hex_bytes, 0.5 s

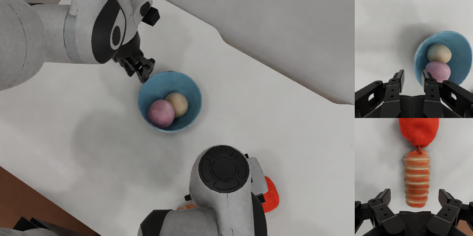R 65 903 121, 1 100 -1, 30 -1 -95, 80. L -92 885 411, 17 98 -14, 81 -22 -55, 30. Camera 1010, 0 95 32, 100 0 0

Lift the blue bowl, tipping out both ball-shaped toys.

8028018068008008000D88007FE8067F17F5802A50
